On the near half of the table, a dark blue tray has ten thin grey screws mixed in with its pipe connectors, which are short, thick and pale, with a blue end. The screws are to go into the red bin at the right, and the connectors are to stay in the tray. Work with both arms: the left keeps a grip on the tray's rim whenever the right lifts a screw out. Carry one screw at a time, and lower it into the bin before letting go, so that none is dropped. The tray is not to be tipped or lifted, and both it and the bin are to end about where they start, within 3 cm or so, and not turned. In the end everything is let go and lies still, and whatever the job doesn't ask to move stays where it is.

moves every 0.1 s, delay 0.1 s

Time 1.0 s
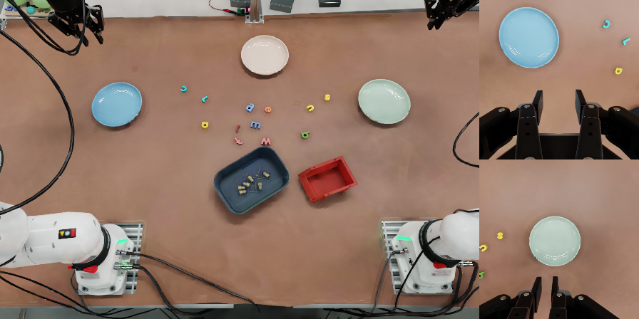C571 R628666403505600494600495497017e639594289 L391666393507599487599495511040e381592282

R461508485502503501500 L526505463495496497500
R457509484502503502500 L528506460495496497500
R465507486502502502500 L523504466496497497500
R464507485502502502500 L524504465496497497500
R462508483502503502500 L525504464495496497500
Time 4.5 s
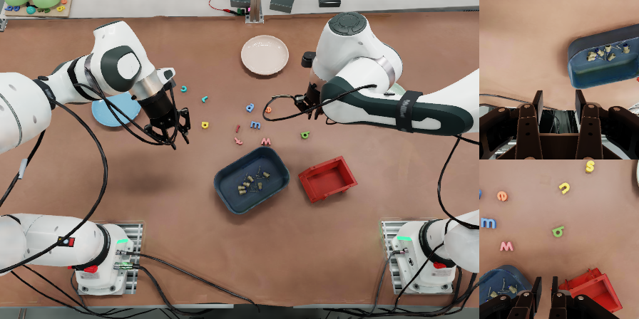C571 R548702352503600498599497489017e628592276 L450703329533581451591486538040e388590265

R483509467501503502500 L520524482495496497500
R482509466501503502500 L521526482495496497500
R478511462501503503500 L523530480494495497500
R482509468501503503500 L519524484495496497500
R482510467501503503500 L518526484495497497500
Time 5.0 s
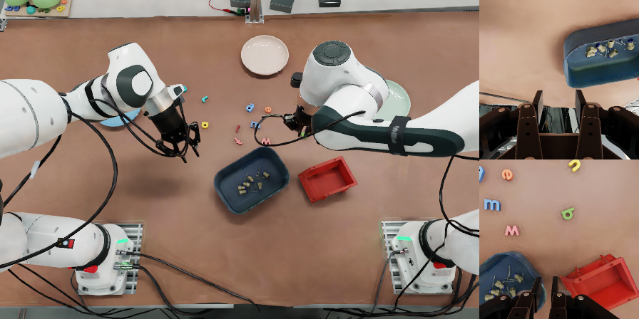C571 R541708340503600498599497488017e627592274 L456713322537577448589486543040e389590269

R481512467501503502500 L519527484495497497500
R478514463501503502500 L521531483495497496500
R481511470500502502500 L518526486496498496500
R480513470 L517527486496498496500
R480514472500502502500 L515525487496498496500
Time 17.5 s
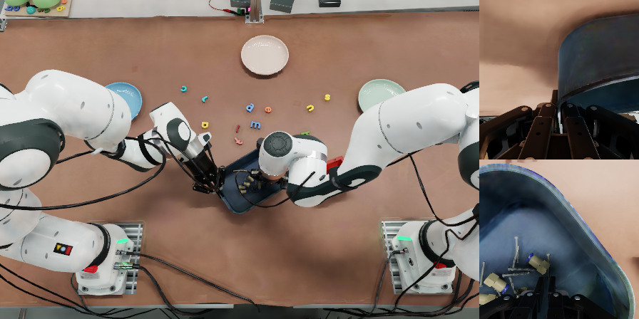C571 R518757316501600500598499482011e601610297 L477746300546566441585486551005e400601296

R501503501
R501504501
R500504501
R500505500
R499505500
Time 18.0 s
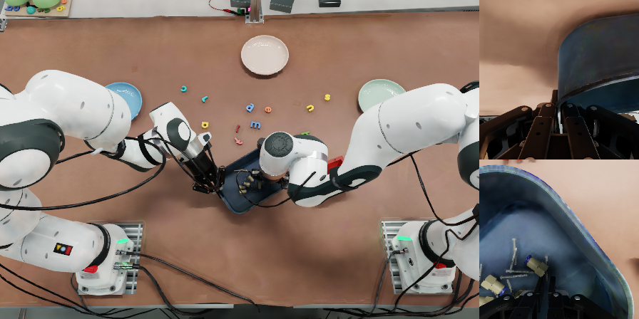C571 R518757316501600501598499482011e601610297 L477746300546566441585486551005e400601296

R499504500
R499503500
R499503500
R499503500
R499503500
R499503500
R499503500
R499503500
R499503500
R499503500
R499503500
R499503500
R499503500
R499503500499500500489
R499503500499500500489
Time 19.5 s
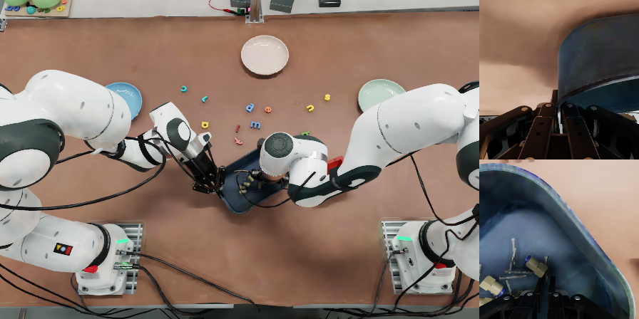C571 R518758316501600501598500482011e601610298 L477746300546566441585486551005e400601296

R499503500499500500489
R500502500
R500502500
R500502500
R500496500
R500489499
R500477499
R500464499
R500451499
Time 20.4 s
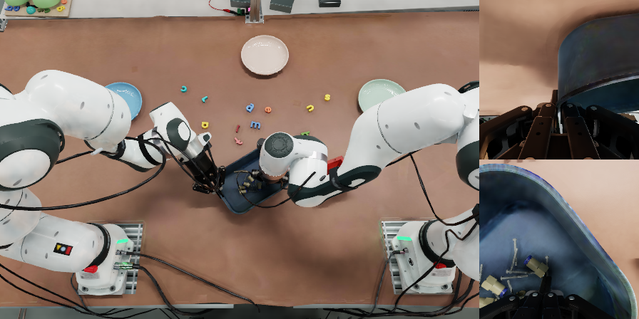C571 R518757316500600501598500482002e602609297 L476746300546566441585486551005e400601296

R502442500
R504448500
R506459499
R506476498
R505489497
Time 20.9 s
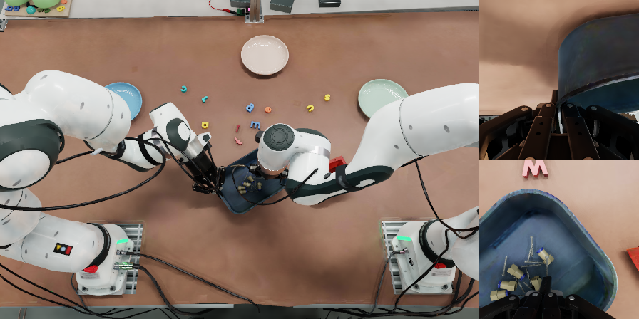C571 R516744317499600502598501482002e606604293 L476746300546566441585486551005e400601296

R504497497497499499498
R502500497497499499498
R500502498497499499498
R500501499497499499498
hold
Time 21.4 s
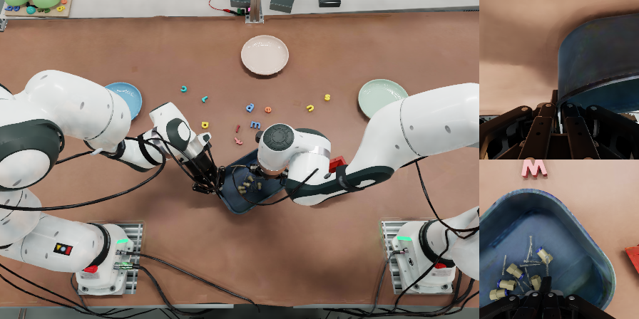C571 R516745316500600502598500482002e606604292 L476746300546566441585486551005e400601296

R498496501
R497494502
R497494502
R498494502
R500496500
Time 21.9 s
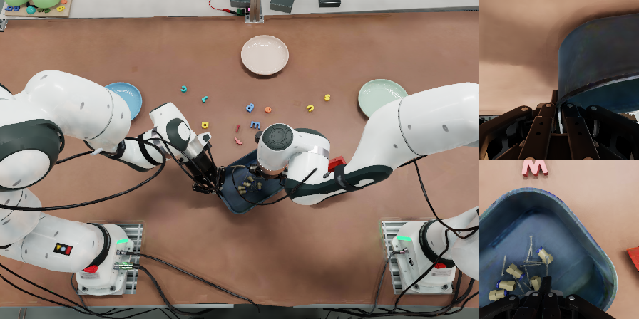C571 R516745317500600501598500482002e606605293 L476746300546566441585486551005e400601296

R501497499
R501497498
R501497498
R501497497
R501498497
R501498497
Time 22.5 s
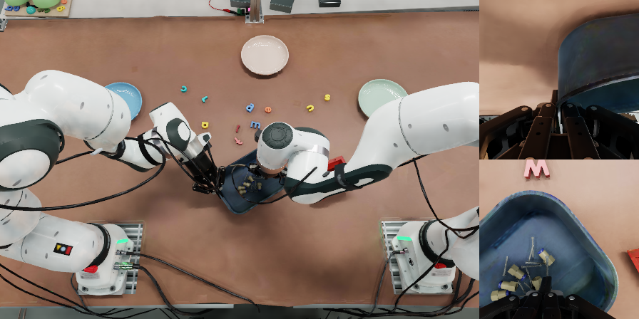C571 R516745317500600501598500483002e606605293 L476746300546566441585486551005e400601296

R501498497
R501498497
R501498497
R503488497499498499498
R504479498499496498498
R517467498500493495498
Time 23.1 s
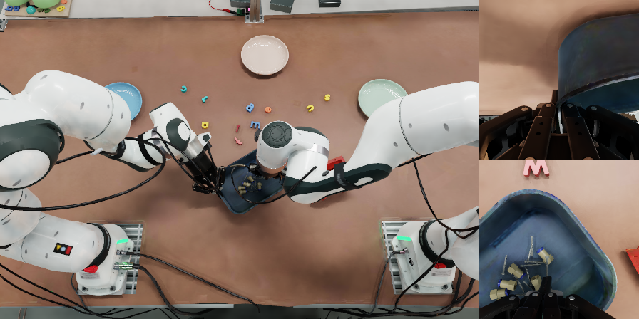C571 R516744317501600500599499484002e607604293 L476746300546566441585486551005e400601296

R531457498501490494498
R544461497502490494498
R554469497503491495498
R561480495504493495498
R551489495504495496498
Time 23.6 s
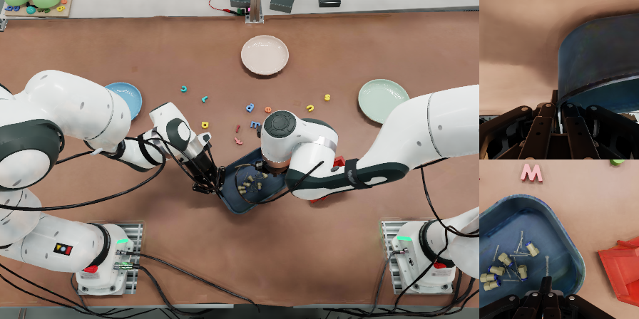C571 R524734317507600499600493496002e613599287 L476746300546566441585486551005e400601296

R551494495504495496498
R552495494503495496498
R556496495503494496498
R546495497503496498498
R548494497504496498498
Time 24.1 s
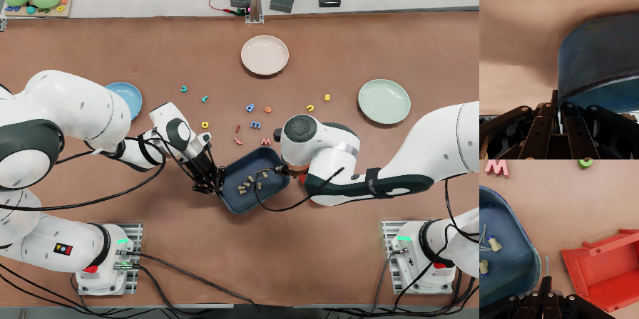C571 R540733315513599500599487503002e619595279 L476746300546566441585486551005e400601296

R550493497504495498498
R555494497504494497498
R545494499504496498498
R546498500505495498498
R548503501505493497498
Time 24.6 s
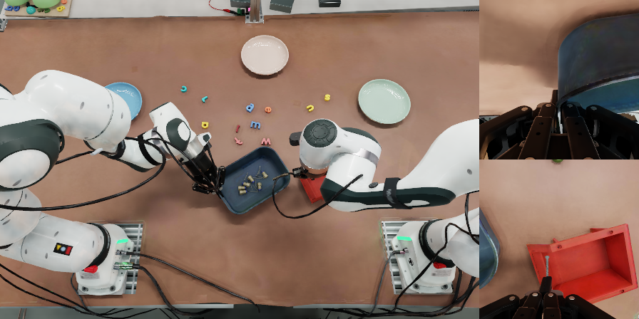C571 R554733313518598501598482511002e625592270 L476746300546566441585486551005e400601296

R546506501504493497498
R540518502504496499498
R533527504504498501498
R526527506505498501498
R520530506504498501498
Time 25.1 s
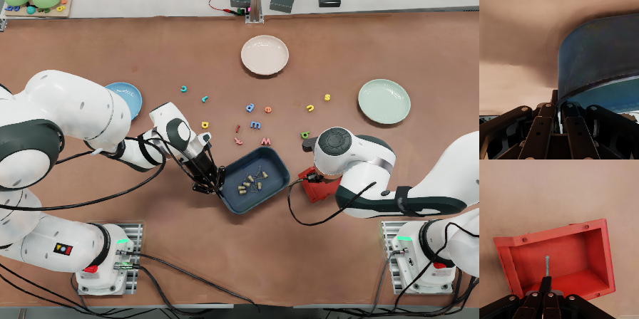C571 R566739312521598503596479516002e627591267 L476746300546566441585486551005e400601296

R512530505504499501498
R507530504503500501498
R504526503
R503523502
R502519503
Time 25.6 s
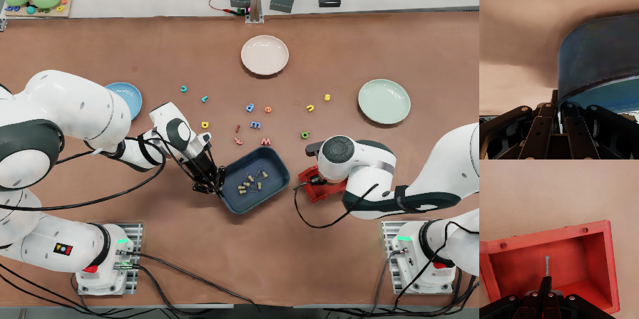C571 R570747312521598504596479518002e625592273 L476746300546566441585486551005e400601296

R501516504503501501498
R501514505503501501498
R500513505503501501498
R499513505502501502498
R498513504
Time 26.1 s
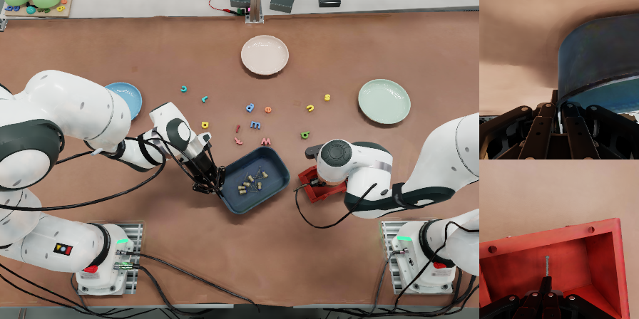C571 R571752312522598505596478517002e622594279 L476746300546566441585486551005e400601296

R498511504
R498508504
R498505504
R499504504503500501498
R499503504503500501498
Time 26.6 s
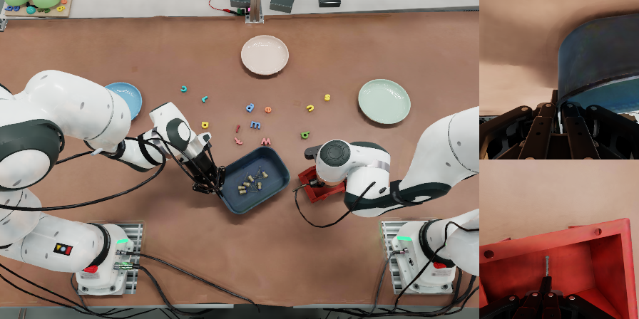C571 R571755312521598504596479517002e621595282 L476746300546566441585486551005e400601296

R500503504503501501498
R500503504503501501498
R500503503503501501498
R500503503
R500503503
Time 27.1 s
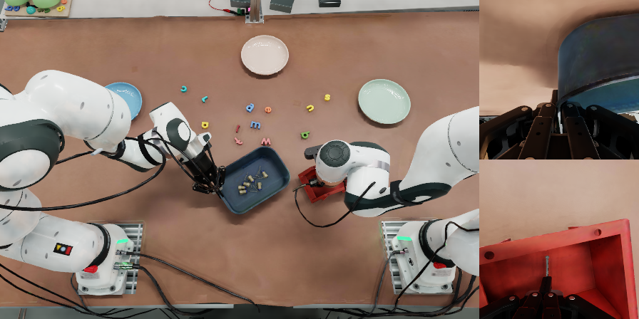C571 R571755312521598504596478517002e621595282 L476746300546566441585486551005e400601296

R500503503
R500503503
R499503502
R499502501
R500502499
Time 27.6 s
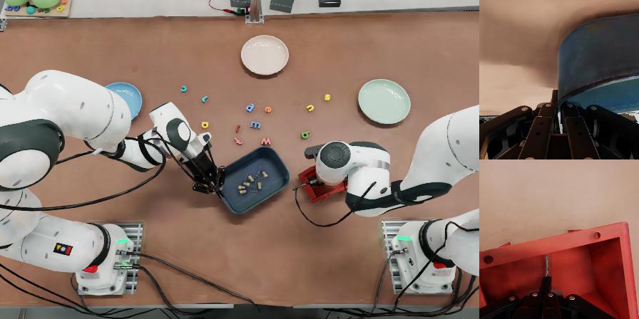C571 R570755313521598506596479516002e621595282 L476746300546566441585486551005e400601296

hold
hold
hold
hold
R500499499500499501515
R500499499500499500515
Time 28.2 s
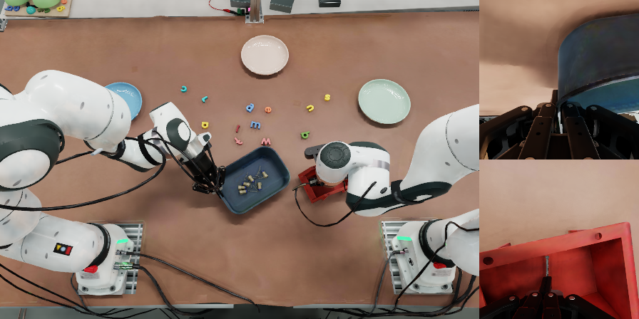C571 R570755314520598506597479516002e621595283 L476746300546566441585486551005e400601296

R501499499500499500515
R502499499
R502487499
R502475499
R499453499
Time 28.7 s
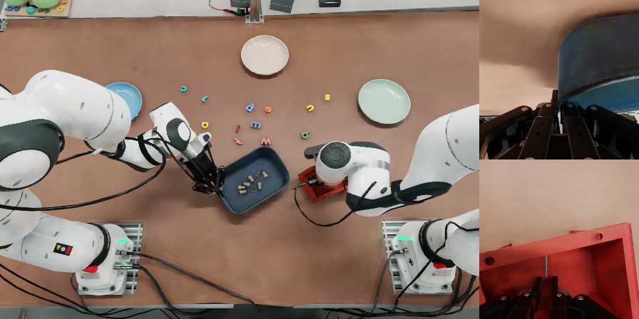C571 R570755314520598506597479516016e621595281 L476746300546566441585486551005e400601296

R497432500
R485434503502499501500
R473444504502498503500
R465460501500498504500
R460478499497499504500
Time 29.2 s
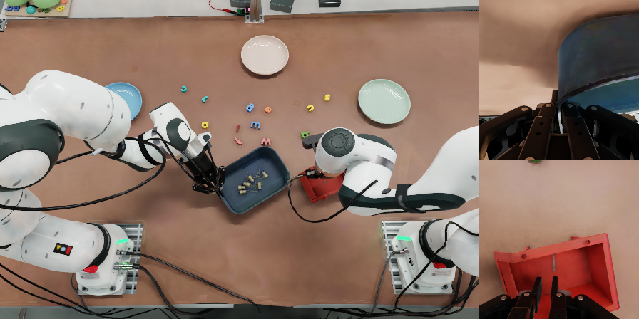C571 R563738317517598508597482515016e627592269 L476746300546566441585486551005e400601296

R456489499495499504500
R452496499494500504500
R461501496493500502500
R459502497493501502500
R457502498494501503500
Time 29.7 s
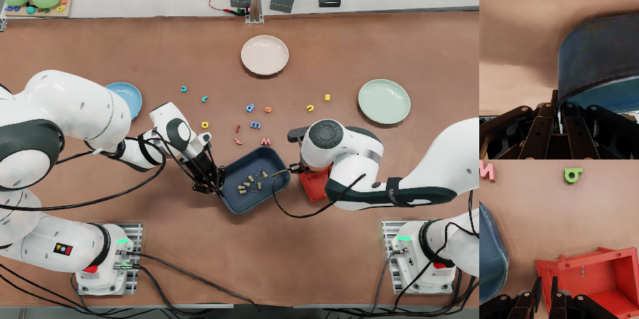C571 R549734319510599507598489517016e624592272 L476746300546566441585486551005e400601296

R452500500495500503500
R461499500497500502500
R459499501497500502500
R457499501497500502500
R452499503497499503500
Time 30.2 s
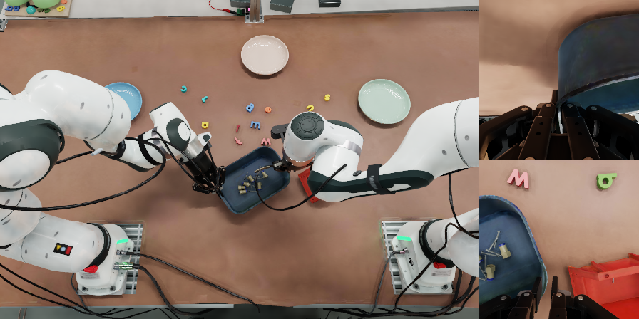C571 R534735321505600504599495516016e619596282 L476746300546566441585486551005e400601296

R461499502497499502500
R460500503497499502500
R458500504497500502500
R453499505498500502500
R462498503
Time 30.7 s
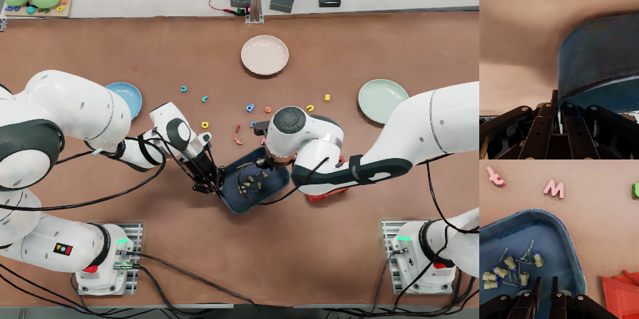C571 R520735323499600502599501516016e613600290 L476746300546566441585486551005e400601296

R462503503498499502500
R463505504497499502500
R464506505498500502500
R468506504498500502500
R474508503
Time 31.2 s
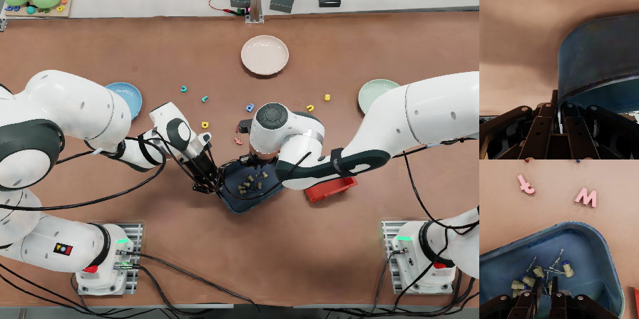C571 R507737325495600500599505516016e607606296 L476746300546566441585486551005e400601296

R480509501
R483509501
R486507500
R486505500500499501500
R487503500
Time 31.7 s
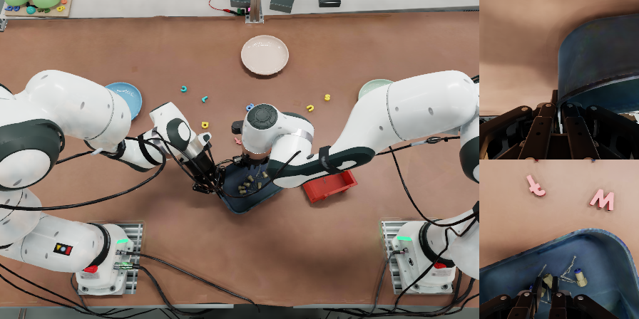C571 R502742325495600499599505516016e602610300 L476746300546566441585486551005e400601296

R489503500
R491504500
R492503499
R493501499
R493498499
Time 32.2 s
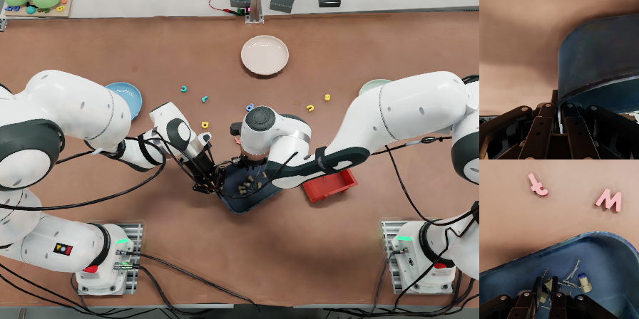C571 R501745326494600499598506517016e601612301 L476746300546566441585486551005e400601296

R493496499
R492495499
R492495499
R494496499
R496497499
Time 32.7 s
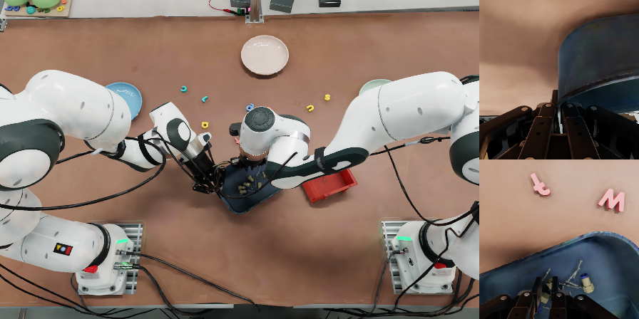C571 R500745325494600499598506517016e600613301 L476746300546566441585486551005e400601296

R497497500
R497497500
R497497500
R497497500
R497497499
R497498499
R498499499
hold
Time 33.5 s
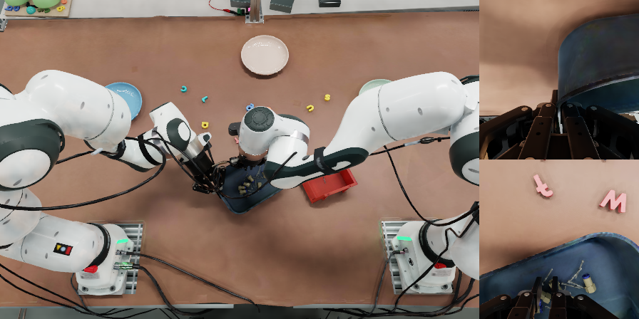C571 R500744326493600499598507517016e600613301 L476746300546566441585486551005e400601296

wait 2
R498505499
R498511499499499500500
R497519499499498500500
R497525499
R496526500
R495524500
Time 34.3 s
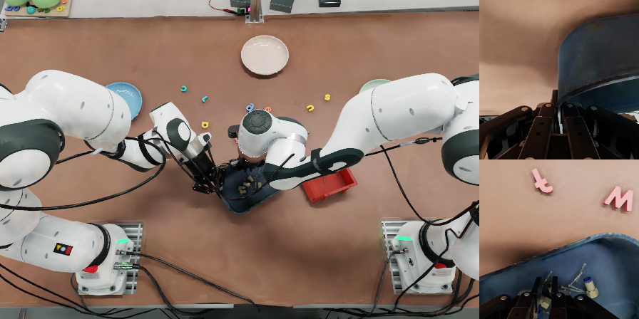C571 R499749325494600498598506518016e598615302 L476746300546566441585486551005e400601296

R495518500
R495513501
R496507501
R497504501
R498503501
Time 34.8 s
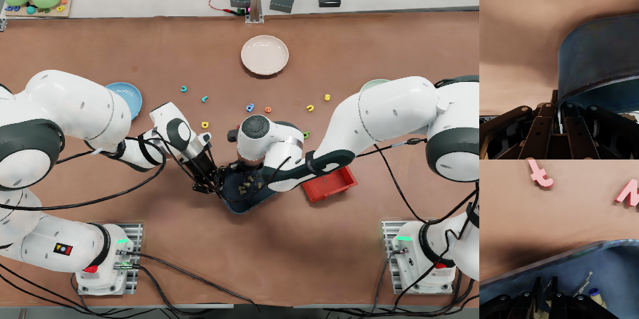C571 R499756325494600498598506519016e595619305 L476746300546566441585486551005e400601296

R498502501
R499503500
R499503500
R500503500
R500503500
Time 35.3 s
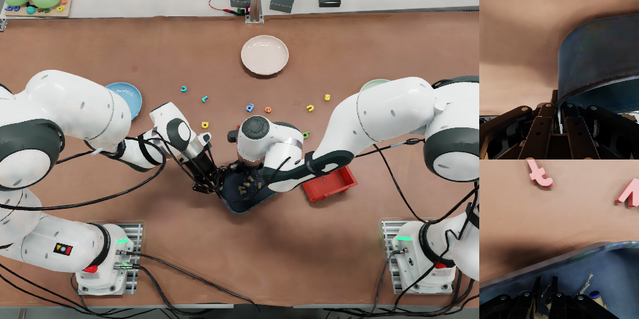C571 R499758325494600498598506519016e595620305 L476746300546566441585486551005e400601296

R500502500
hold
R500502499
R500502499
R501502499
R501502499
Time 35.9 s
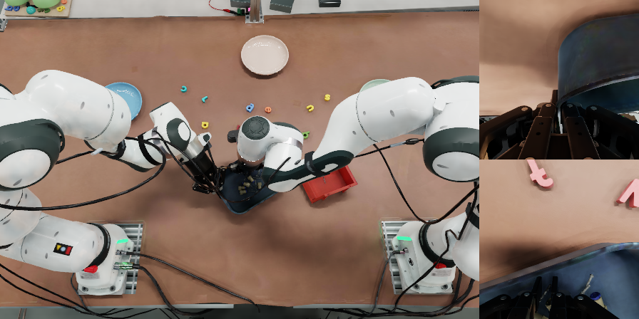C571 R499758325494600498598506519016e595620305 L476746300546566441585486551005e400601296

R501502499500500501484
R501502499500500500484
R502502498500500500484
R502502498
R502502498
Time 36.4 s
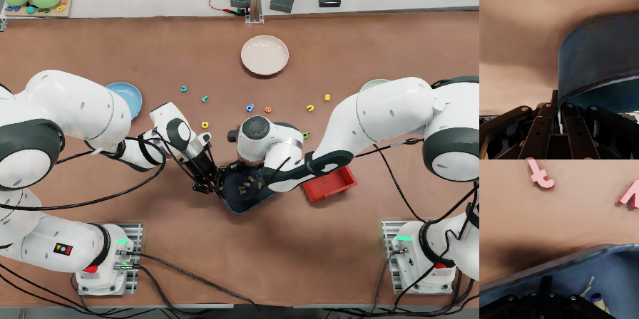C571 R498758325493600498598507519004e595620305 L476746300546566441585486551005e400601296

R502502498
R502502498
R502502498
R503502498
R503502498
R503502498
R503502498
R503502498
R503502498
R503496498
R503490498
R503477498
R504464499
R506452499
R508442499
R509448498
R511458497
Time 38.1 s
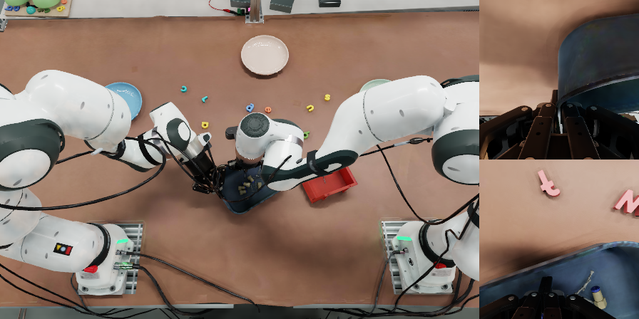C571 R497750326493600500598507519003e596617303 L476746300546566441585486551005e400601296

R509474496
R506487496497499500497
R503493496496499500497
R500496497496499500497
R498497499496499500497
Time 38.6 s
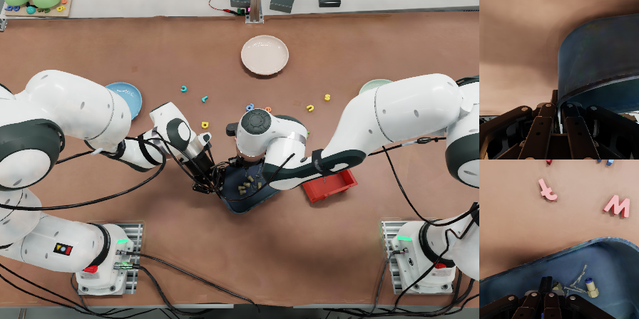C571 R498745326494600502598506518003e599613301 L476746300546566441585486551005e400601296

R497497499497499501497
R496495500497499501497
R495493501497499501497
R495491502497499501497
R495491502
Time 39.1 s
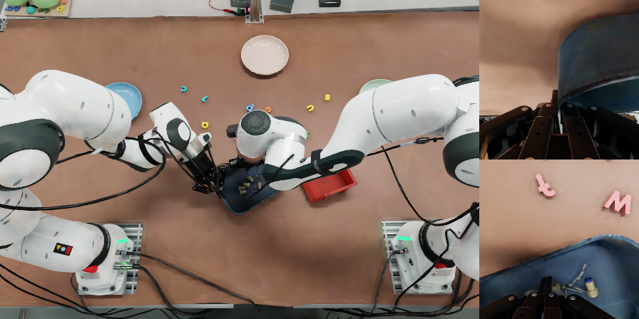C571 R499747326495600501598505518003e598614301 L476746300546566441585486551005e400601296

R495490502
R495490502
R495490502
R495490502
R495490502
R495491501
R497493500
R499495499
R500497497
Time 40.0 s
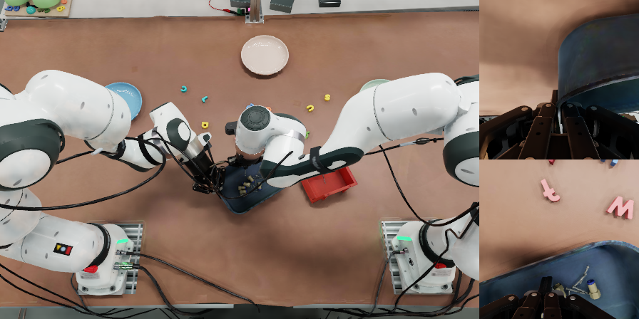C571 R497745327493600500598507519003e599614301 L476746300546566441585486551005e400601296

R501498496
R501498496
R501498496
R501498496
R501498496
R501498497
R500498499
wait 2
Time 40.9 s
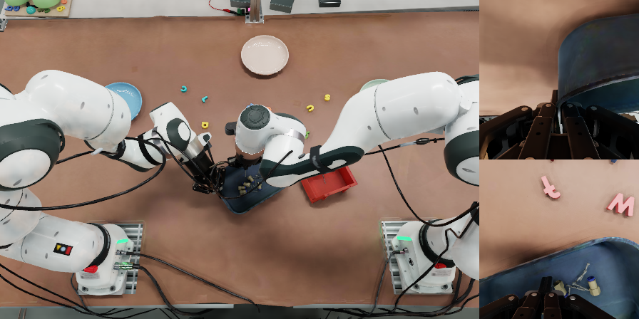C571 R497744326494600498598507519003e599614301 L476746300546566441585486551005e400601296

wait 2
R500490500
R501480500501500499497
R508463499502500496497
R517449499503500494497
R531455497503500494497
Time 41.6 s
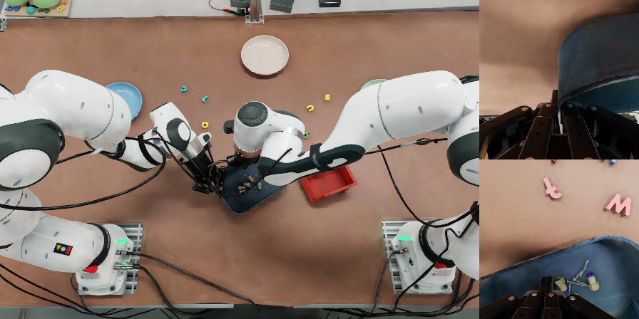C571 R497740326496600497598505519003e600612300 L476746300546566441585486551005e400601296

R543466496504500495497
R553480494504500495497
R546493495503500496497
R549498494503501496497
R551499493503501496497
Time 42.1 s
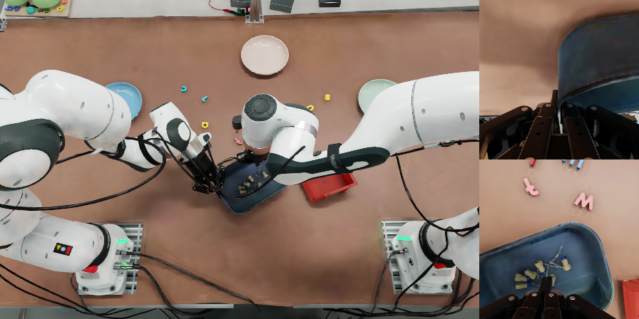C571 R508729324502600499598498520003e607604293 L476746300546566441585486551005e400601296

R555499493503501496497
R545497495503500497497
R546496495504500498497
R548495494504500498497
R554496493505501497497
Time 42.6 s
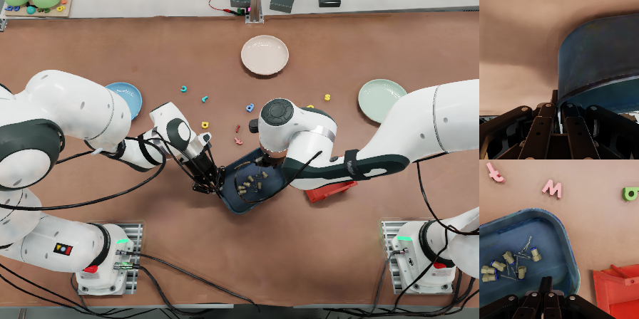C571 R523730322508600499598492520003e613599288 L476746300546566441585486551005e400601296

R544496496505501499497
R545496496505501499497
R547496496505500499497
R552496495505500498497
R542496498505501499497
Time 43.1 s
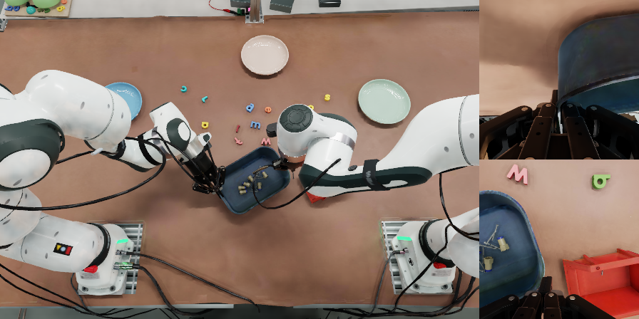C571 R538730320514599501597486520003e619595280 L476746300546566441585486551005e400601296

R544496498505501499497
R546496497505501499498
R552497497505500499498
R542496499505500500498
R541504500505501500498
